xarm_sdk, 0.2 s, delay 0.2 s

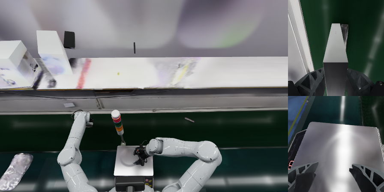R 286 2 158, -5 64 -76, 100 7 0, 58. L 628 490 130, 36 35 -86, -92 -2 -39, 22. Camera -56 -52 1235, 67 -2 -74, -2 -100 1
right.set_servo_cartesian([286.0, 2.4, 157.9, 179.9, -40.1, 94.3])
right.set_gripper_position(621)
left.set_servo_cartesian([627.9, 490.0, 129.7, -155.7, 18.5, -80.8])
left.set_gripper_position(236)

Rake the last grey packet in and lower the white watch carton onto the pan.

right.set_servo_cartesian([286.0, 2.3, 157.9, 179.9, -40.1, 94.3])
right.set_gripper_position(611)
left.set_servo_cartesian([603.1, 488.4, 131.7, -161.4, 19.4, -78.9])
left.set_gripper_position(0)
